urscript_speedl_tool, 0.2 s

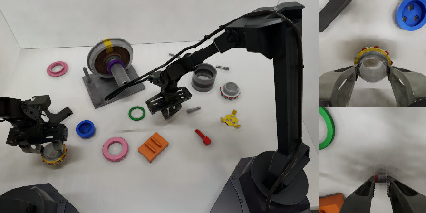R 24 691 433, -3 100 -4, 89 5 46, 15. L -333 641 281, 0 100 -1, 100 0 8, 50. Camera 715, -1 83 56, 100 1 0

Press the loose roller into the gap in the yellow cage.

speedl(in_tool([0.002, -0.005, -0.084, 0.00, 0.00, 0.00]), a=5) # right
rq_move(255) # right
speedl(in_tool([0.000, 0.000, 0.000, 0.00, 0.00, 0.00]), a=5) # left
rq_move(230) # left
